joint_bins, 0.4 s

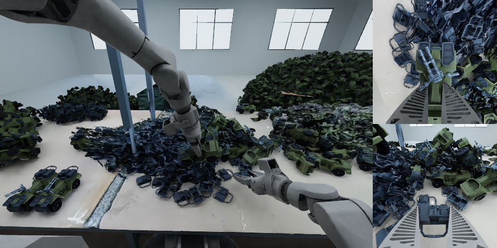R joints -107 -13 10 -136 2 -56 24, 272 -238 77, 80 22 -55, 28 -96 2, 69. L joints -46 11 142 -98 91 -22 21, 298 -34 192, 23 -30 -93, 97 -1 25, 29. Base. Camera -241 26 605, 89 0 -46, 0 -100 0

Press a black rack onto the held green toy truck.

131 96 146 113 140 122 164 59 127 112 131 135 154 134 145 0 128 128 128
